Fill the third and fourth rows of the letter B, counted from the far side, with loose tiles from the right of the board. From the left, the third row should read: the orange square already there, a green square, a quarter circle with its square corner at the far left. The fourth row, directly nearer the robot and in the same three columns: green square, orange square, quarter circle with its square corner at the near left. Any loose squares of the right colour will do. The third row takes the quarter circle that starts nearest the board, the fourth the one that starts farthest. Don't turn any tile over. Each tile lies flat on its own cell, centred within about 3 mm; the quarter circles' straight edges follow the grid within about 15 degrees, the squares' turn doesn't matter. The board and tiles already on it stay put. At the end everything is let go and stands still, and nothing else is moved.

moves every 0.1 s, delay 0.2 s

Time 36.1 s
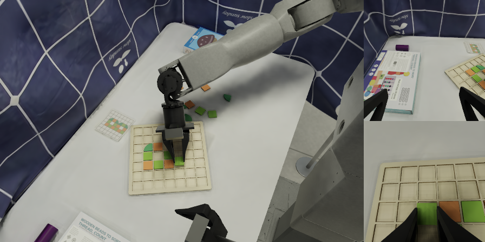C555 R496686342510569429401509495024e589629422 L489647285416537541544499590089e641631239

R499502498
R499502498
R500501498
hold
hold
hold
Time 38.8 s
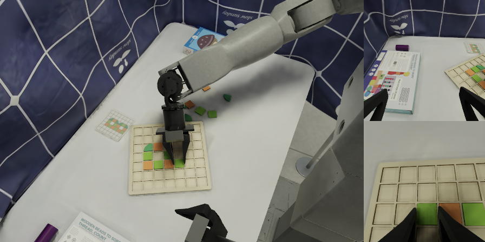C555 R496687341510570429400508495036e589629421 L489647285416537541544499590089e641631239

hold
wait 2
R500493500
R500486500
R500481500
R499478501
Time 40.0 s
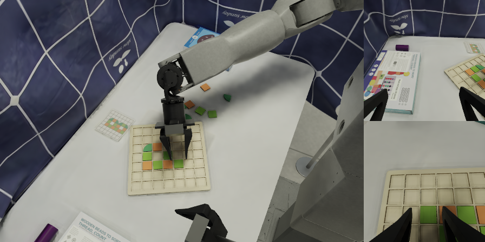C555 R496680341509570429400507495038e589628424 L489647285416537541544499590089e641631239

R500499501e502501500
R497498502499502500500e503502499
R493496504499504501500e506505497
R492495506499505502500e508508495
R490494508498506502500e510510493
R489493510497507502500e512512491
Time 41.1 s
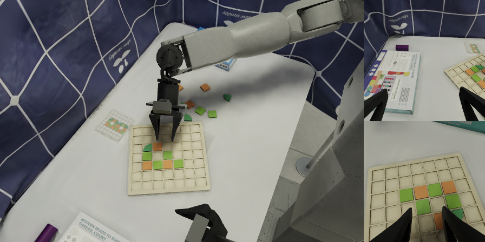C555 R485673355488567426402501517038e598635418 L489647285416537541544499590089e641631239

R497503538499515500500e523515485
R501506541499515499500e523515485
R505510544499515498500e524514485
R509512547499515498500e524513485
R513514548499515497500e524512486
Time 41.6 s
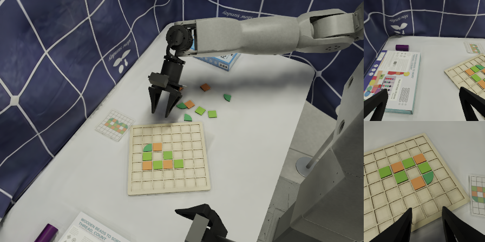C555 R482673378468566432410502543038e608641412 L489647285416537541544499590089e641631239

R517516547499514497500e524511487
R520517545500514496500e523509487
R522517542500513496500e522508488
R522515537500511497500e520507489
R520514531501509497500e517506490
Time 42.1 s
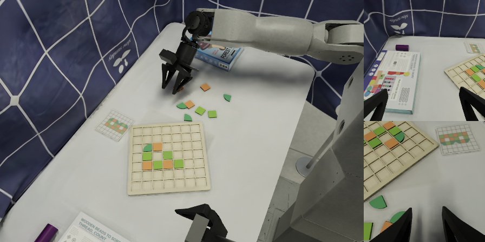C555 R490680405455568442425505565038e618646407 L489647285416537541544499590089e641631239

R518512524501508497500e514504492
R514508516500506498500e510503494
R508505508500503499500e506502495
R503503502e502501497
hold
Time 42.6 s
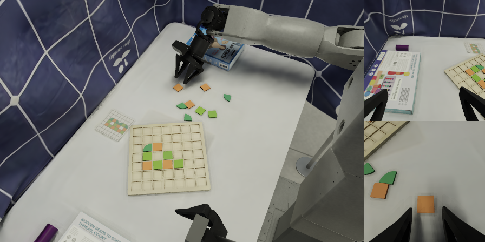C555 R498685417451570449434508574038e625648404 L489647285416537541544499590089e641631239

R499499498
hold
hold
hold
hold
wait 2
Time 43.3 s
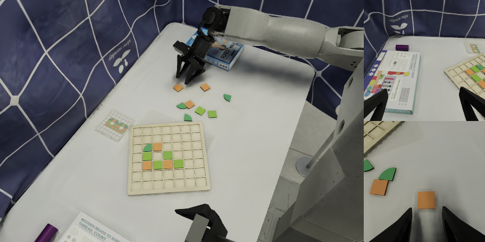C555 R498685417451570449434508574038e625648403 L489647285416537541544499590089e641631239

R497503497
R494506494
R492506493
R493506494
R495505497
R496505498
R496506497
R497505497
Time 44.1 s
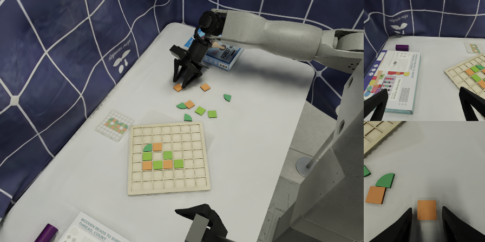C555 R496687414451570448434508574038e623648402 L489647285416537541544499590089e641631239

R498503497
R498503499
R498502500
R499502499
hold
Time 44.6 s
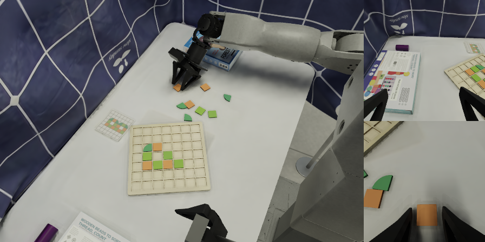C555 R495689413451570448434508574038e622648401 L489647285416537541544499590089e641631239

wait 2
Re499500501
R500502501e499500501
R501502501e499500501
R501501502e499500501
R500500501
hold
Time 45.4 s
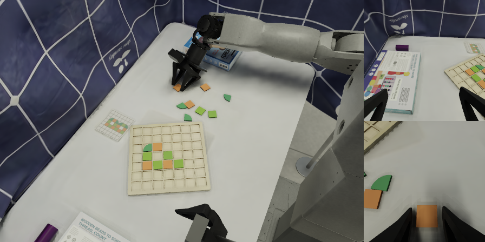C555 R495689413451570448433508574038e622648401 L489647285416537541544499590089e641631239

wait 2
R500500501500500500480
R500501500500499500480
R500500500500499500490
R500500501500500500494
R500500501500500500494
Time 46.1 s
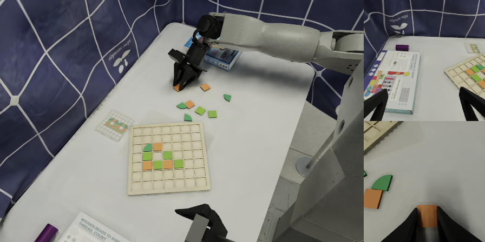C555 R495689413451570448433508574024e622648401 L489647285416537541544499590089e641631239

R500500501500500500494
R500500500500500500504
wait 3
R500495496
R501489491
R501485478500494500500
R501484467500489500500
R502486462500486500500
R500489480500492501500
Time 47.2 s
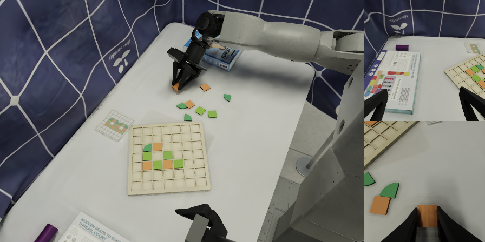C555 R495685405455570444428509569024e622648401 L489647285416537541544499590089e641631239

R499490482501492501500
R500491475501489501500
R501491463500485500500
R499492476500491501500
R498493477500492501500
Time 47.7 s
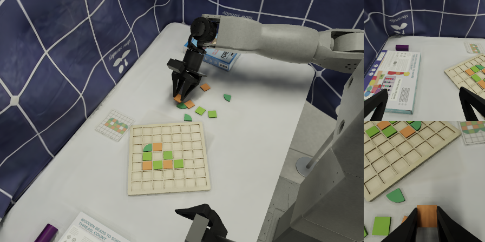C555 R496682391467570437416509554024e619648402 L489647285416537541544499590089e641631239

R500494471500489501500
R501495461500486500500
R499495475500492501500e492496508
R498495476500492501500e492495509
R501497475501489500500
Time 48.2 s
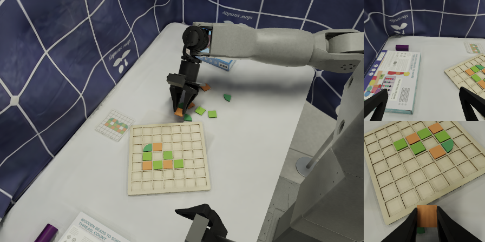C555 R496680378477570432409509540024e615647402 L489647285416537541544499590089e641631239

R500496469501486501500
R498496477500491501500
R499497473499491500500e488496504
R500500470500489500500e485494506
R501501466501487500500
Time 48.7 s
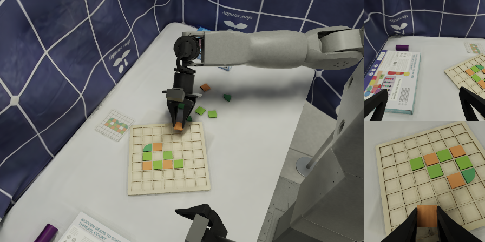C555 R496678363489570429403508522024e609646403 L489647285416537541544499590089e641631239

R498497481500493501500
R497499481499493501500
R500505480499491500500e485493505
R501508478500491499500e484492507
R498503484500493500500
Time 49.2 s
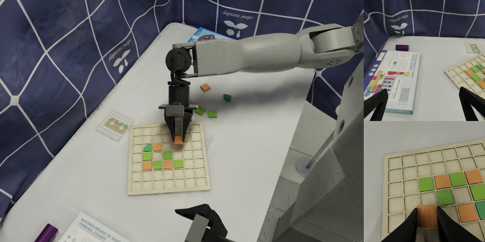C555 R497681351502570428400508505024e603644403 L489647285416537541544499590089e641631239

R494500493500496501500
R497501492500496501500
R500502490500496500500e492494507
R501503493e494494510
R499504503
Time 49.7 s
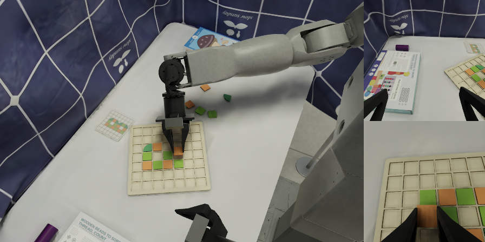C555 R496682345509570429400508496024e598642405 L489647285416537541544499590089e641631239

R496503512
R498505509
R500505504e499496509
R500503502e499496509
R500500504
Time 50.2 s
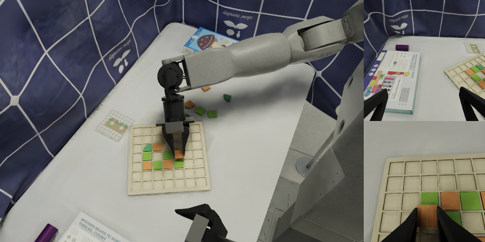C555 R496684345509570429400508495024e597641407 L489647285416537541544499590089e641631239

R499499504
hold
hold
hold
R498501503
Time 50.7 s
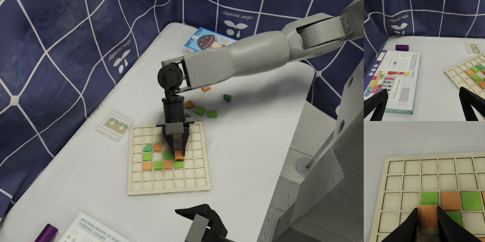C555 R496685346509570429400508495024e596640408 L489647285416537541544499590089e641631239

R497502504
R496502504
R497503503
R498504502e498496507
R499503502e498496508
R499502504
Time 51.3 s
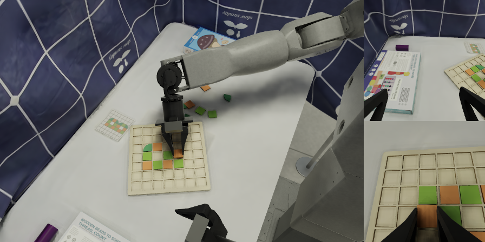C555 R495686347509569429400508495024e596639409 L489647285416537541544499590089e641631239

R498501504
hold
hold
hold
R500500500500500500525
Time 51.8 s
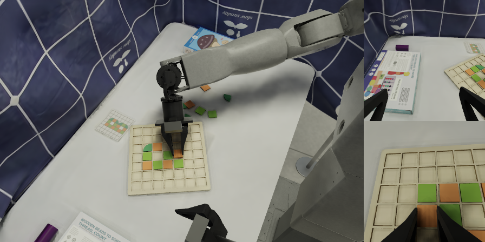C555 R495687348509570429400508495024e595638410 L489647285416537541544499590089e641631239

R500500500500500500525
R500500500500500500517
hold
hold
hold
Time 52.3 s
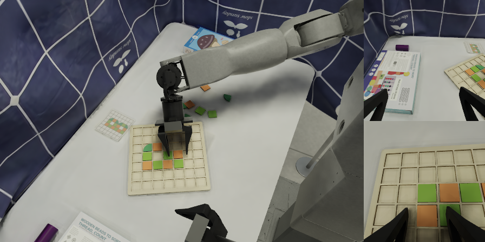C555 R495687348510570429400508495047e595638411 L489647285416537541544499590089e641631239

hold
R500493500
R500486500
R499480500
R498477501
R499485501
R499494501e499496507
R500499500e500497505
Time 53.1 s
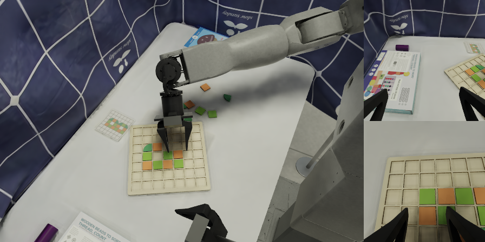C555 R495680348509570429400507495047e595637412 L489647285416537541544499590089e641631239

hold
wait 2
R500500500e502501500
R501500499499501500500e503502499
R501499498499502501500e506504498
R501498497498503501500e508505496
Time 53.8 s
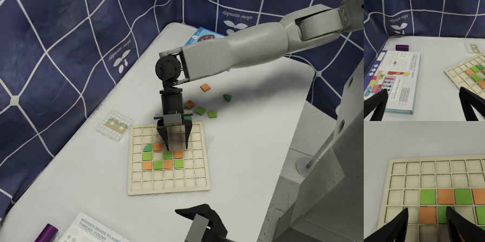C555 R495679349509570429400508495047e595637413 L489647285416537541544499590089e641631239

R503499496497504500500e511507494
R504500496497505500500e513509493
R504499495497506501500e515510491
R505498496496506501500e517511490
R505498497496507501500e519511489
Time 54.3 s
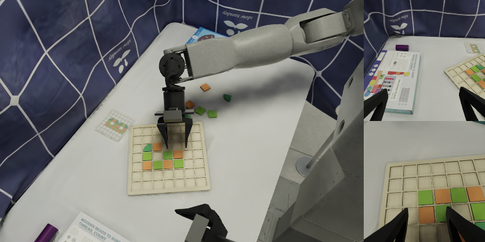C555 R495678348502567426400506503047e600640411 L489647285416537541544499590089e641631239

R505499498496508501500e521512487
R506498498496509501500e522512486
R507499500495510500500e524512485
R508500502495510500500e526512485
R509501506496511500500e527511484
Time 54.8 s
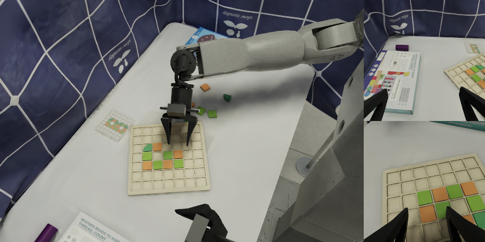C555 R496676350489562422402505518047e610645406 L489647285416537541544499590089e641631239

R510501508497511500500e529511483
R512501511497512500500e530510483
R512503513497513499500e531509482
R515504516497513499500e532508482
R516505519498513499500e533507482
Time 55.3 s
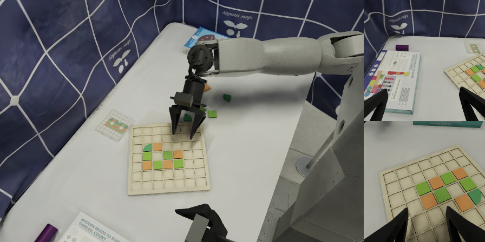C555 R499675358472558424408506539047e623649399 L489647285416537541544499590089e641631239

R518506520499513498500e533505482
R519507522499514498500e533504482
R521507523499513498500e533503482
R524508525500513497500e533502482
R525509526501513497500e533500483
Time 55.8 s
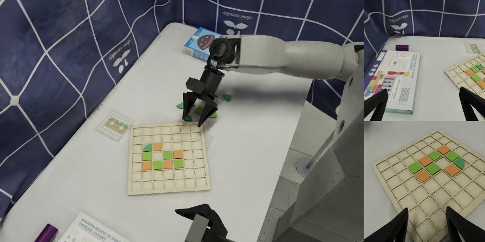C555 R507677371455558432420508560047e638651391 L489647285416537541544499590089e641631239

R526508526501513498500e532499483
R527508526501512497500e531498484
R528509525501512496500e529497485
R527508524502511497500e528497486
R527507523502510497500e526496486
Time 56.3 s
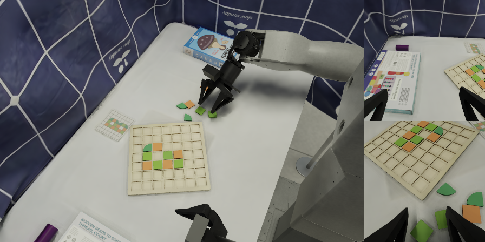C555 R517680385445562444434510575047e651651385 L489647285416537541544499590089e641631239

R527507522502510497500e524496487
R525505520502509497500e522495488
R523505517502508497500e520495489
R521504515502506497500e517496491
R518503512502505498500e514496491
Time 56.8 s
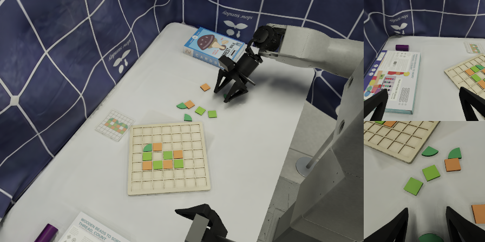C555 R531683399439567458450509586047e663649379 L489647285416537541544499590089e641631239

R514502510502505498500e511497493
R511502506501504499500e509498494
R507501502e505499496
R503500501e502500497
hold
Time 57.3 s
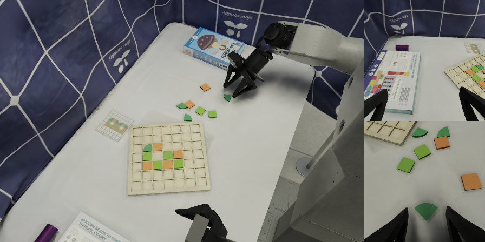C555 R537684404439570464457508590047e668647377 L489647285416537541544499590089e641631239

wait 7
R497504498
R495508496500499500500
R495510495
R495509495
R495507497
